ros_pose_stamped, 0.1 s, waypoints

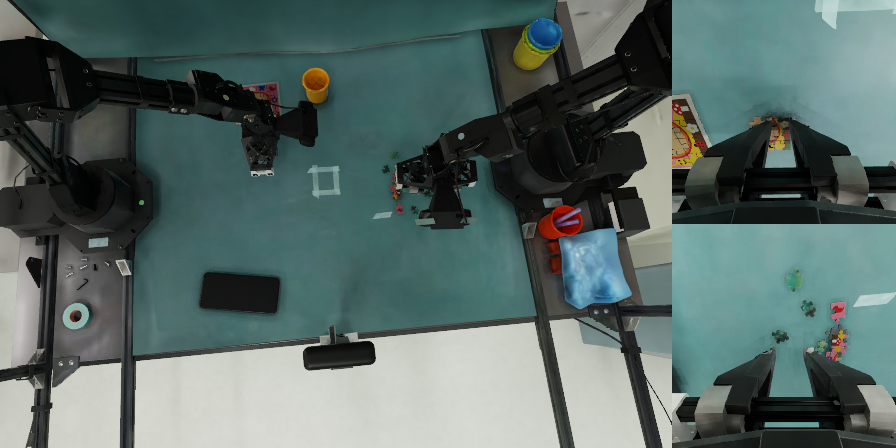R -28 -217 39, 1 0 -100, 7 100 0, 27. L 90 119 17, -1 0 -100, -100 4 1, 17. Camera -271 -8 861, 21 -1 -98, -10 -100 -1
right_pose: {position: {x: -0.0280, y: -0.2168, z: 0.0386}, orientation: {x: 0.035, y: 0.999, z: 0.000, w: 0.003}}
right_gripper: {position: 0.0271}
left_pose: {position: {x: 0.0901, y: 0.1188, z: 0.0167}, orientation: {x: 0.693, y: -0.721, z: -0.004, w: 0.003}}
left_gripper: {position: 0.0172}

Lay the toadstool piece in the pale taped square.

right_pose: {position: {x: -0.0277, y: -0.1648, z: 0.0360}, orientation: {x: 0.036, y: 0.999, z: 0.001, w: 0.001}}
right_gripper: {position: 0.0275}
left_pose: {position: {x: 0.0899, y: 0.1194, z: 0.0162}, orientation: {x: 0.693, y: -0.721, z: -0.003, w: 0.003}}
left_gripper: {position: 0.0132}
